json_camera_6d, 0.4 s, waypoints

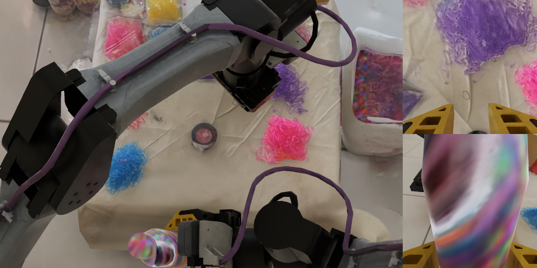R -38 156 783, -94 7 33, 1 -97 23, 47. L 65 -68 870, 9 25 96, 65 72 -25, 26. Camera 1080, -1 -31 -95
{"right": {"position": [-0.038, 0.156, 0.783], "rotation": [-0.335, -0.224, -0.915, 0.009, -0.972, 0.235], "gripper": 0.047}, "left": {"position": [0.065, -0.068, 0.870], "rotation": [0.753, -0.650, 0.099, 0.652, 0.717, -0.248], "gripper": 0.026}}

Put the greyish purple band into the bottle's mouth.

{"right": {"position": [-0.038, 0.157, 0.783], "rotation": [-0.336, -0.225, -0.915, 0.008, -0.972, 0.236], "gripper": 0.004}, "left": {"position": [0.055, -0.064, 0.882], "rotation": [0.738, -0.653, 0.167, 0.673, 0.699, -0.241], "gripper": 0.026}}
